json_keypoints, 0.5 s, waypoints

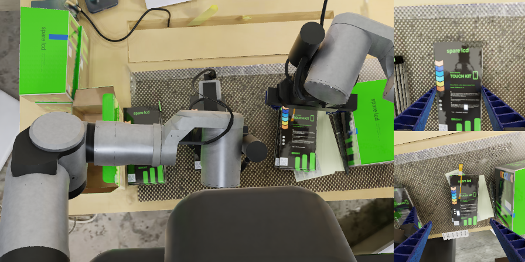R 319 -201 148, 0 0 -100, -14 -99 0, 99. L 306 -19 37, 31 3 -95, 1 -100 -3, 78. Camera 133 20 1135, 15 -1 -99, -6 -100 0
{"right": {"points": [319.0, -200.7, 267.8, 326.9, -141.7, 147.8, 310.6, -259.4, 147.7]}, "left": {"points": [268.4, -21.8, 151.1, 305.9, -67.6, 35.7, 305.1, 30.5, 38.3]}}

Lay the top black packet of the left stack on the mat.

{"right": {"points": [319.3, -200.6, 267.7, 327.3, -141.5, 147.5, 310.9, -260.2, 147.8]}, "left": {"points": [266.4, -22.7, 143.1, 303.6, -59.1, 27.8, 302.6, 21.2, 30.1]}}
